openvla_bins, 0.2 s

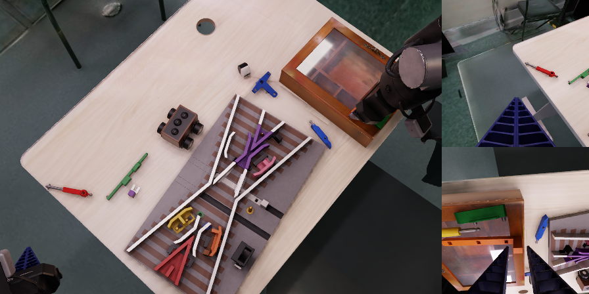R 294 -77 1018, -16 24 96, -68 67 -28, 30. L -365 198 894, -27 -54 80, 94 -31 11, 2. Camera 1024, 0 -34 -94

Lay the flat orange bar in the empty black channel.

127 129 131 128 128 128 73 128 128 128 128 128 128 3
